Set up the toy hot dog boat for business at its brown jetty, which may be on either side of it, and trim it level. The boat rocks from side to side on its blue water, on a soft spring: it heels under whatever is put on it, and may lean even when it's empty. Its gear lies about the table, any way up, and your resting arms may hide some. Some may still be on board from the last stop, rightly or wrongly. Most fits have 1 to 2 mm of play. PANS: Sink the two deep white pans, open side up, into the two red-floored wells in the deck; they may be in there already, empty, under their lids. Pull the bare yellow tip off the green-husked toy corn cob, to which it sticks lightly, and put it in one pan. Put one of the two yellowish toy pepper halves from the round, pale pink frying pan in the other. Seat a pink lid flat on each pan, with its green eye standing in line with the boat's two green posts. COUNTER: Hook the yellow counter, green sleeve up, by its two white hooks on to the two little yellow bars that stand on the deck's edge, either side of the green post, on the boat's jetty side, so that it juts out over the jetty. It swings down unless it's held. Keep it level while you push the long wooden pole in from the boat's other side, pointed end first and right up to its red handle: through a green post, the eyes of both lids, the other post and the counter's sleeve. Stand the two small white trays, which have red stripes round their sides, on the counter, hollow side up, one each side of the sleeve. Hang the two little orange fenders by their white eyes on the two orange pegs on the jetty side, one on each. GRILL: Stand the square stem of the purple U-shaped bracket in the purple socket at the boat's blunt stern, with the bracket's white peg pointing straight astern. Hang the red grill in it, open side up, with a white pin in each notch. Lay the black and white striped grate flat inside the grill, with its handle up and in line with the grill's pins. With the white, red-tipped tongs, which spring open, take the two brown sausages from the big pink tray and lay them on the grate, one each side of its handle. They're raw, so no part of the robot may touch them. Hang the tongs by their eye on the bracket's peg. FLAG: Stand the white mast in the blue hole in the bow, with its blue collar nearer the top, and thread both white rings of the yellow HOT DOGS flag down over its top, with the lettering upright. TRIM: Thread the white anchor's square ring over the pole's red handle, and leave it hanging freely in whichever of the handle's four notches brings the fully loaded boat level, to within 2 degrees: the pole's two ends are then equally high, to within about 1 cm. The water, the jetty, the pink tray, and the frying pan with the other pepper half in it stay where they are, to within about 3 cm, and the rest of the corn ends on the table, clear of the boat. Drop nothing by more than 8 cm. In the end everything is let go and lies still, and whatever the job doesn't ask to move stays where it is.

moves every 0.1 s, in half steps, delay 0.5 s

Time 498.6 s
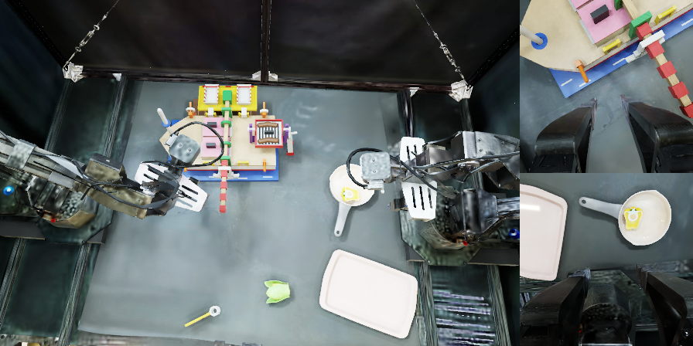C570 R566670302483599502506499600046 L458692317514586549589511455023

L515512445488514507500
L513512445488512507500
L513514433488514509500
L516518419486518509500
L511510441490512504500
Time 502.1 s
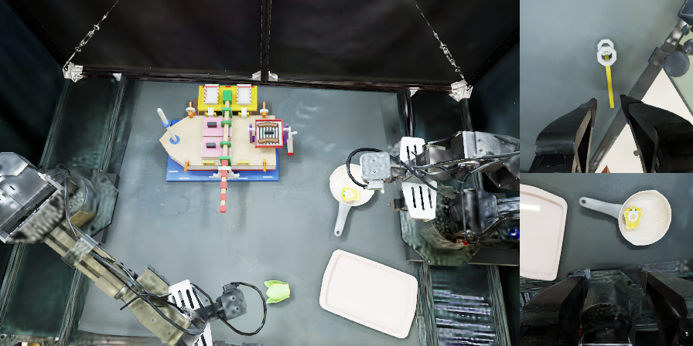C570 R566670302483599502506499600046 L464708242499600501538501408023

L502494500
L500494500
L500494500
L502494500
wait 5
L498518504502494502506
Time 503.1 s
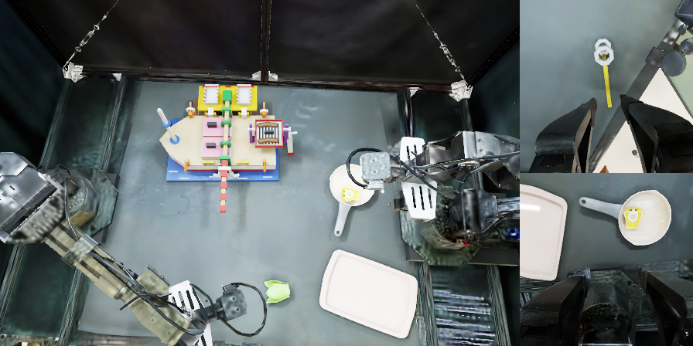C570 R566670302483599502506499600046 L464708241500600500539500408023

L498534506504490502506
L496548506504490502500
L496554506504494502500
L494548506
L494544506504498504500
L492540506504498506500
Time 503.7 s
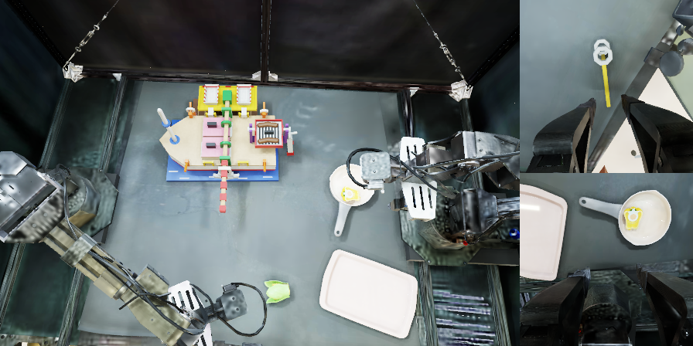C570 R566670302483599502506499600046 L465708241500600499540499408027

L492538506504498504500
L492538506
L492536506
L496532502502498504500
L498530500
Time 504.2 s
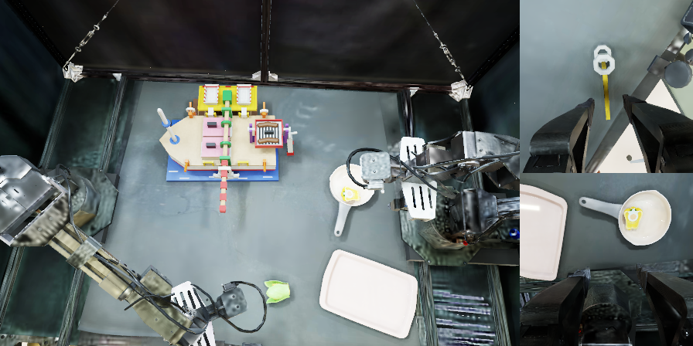C570 R566670302483599502506499600046 L465714241502600499542499409029

L498526500
L498522502
L498518502
L498514502
L498514502
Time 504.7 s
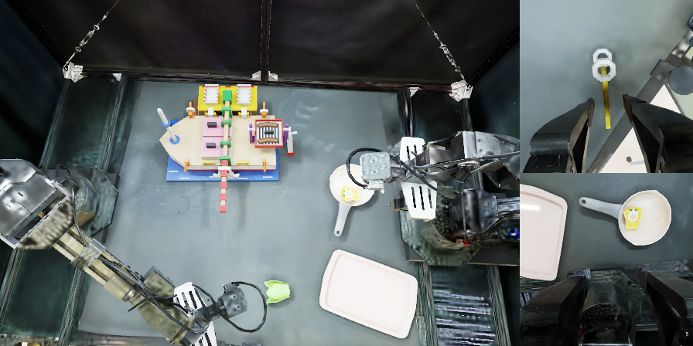C570 R566670302483599502506499600046 L465717241502600499542498409029

L498514502
L498510500
L500506500
L500504500
hold
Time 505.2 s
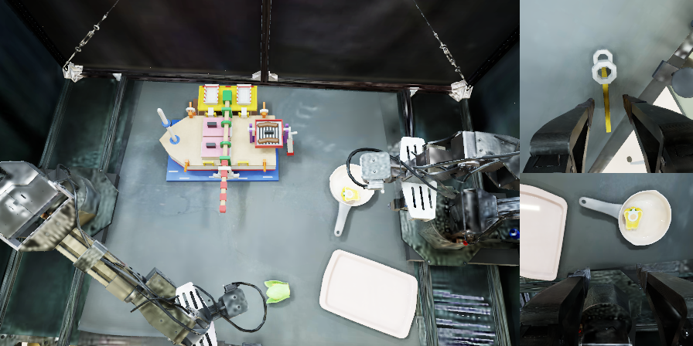C570 R566670302483599502506499600046 L465719241501600500542499409029

hold
hold
L500500500498500500471
L500500502498502500471
L498502502500502500484
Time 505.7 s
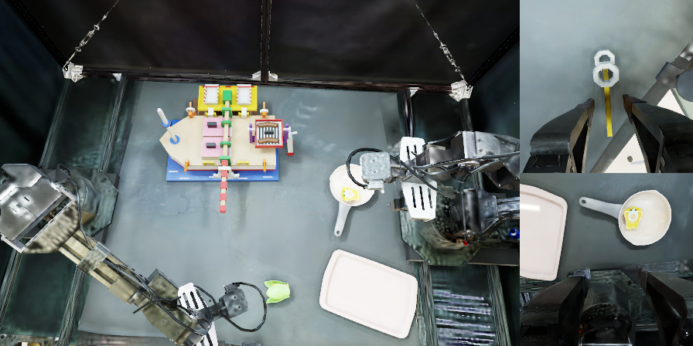C570 R566670302483599502506499600046 L465720241500600500543500410029

hold
hold
hold
hold
hold
hold
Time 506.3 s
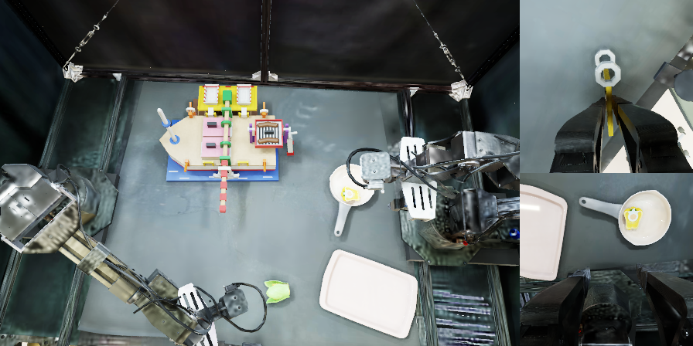C570 R566670302483599502506499600046 L465720240500600499543499410004

hold
L506460504498500498497
L512422505
L516404541
L521402575
L521408603496496498497
L511416612
L499422612
L491424611
L486436597
L484448581
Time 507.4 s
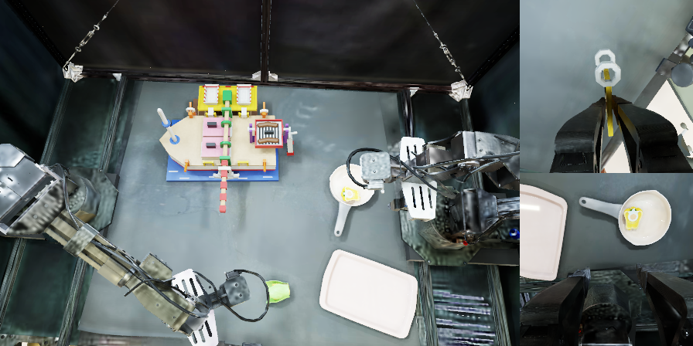C570 R566670302483599502506499600046 L467706249500600500541499409004

L481454569498498498497
L486468547
L482470547
L477468555
L473462565
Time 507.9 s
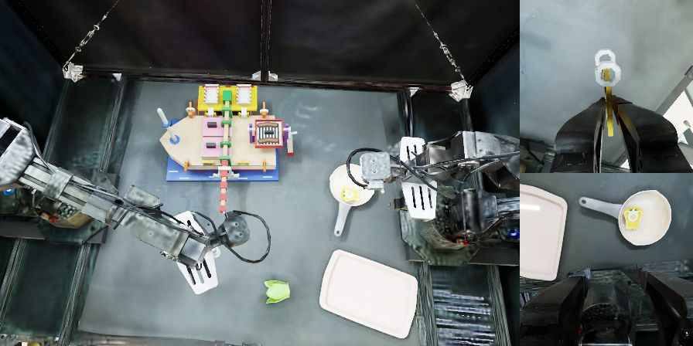C570 R566670302483599502506499600046 L466691274500600499542499409004

L482472549
L476474545
L468474552498500500497
L463468560
L474478545
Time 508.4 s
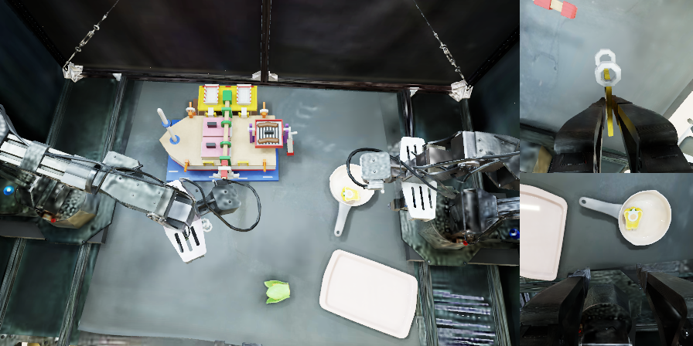C570 R566670302483599502506499600047 L461683287501600499541499409004

L474478545
L470476551
L467472564498498500497
L476480547
L486480549498498498497
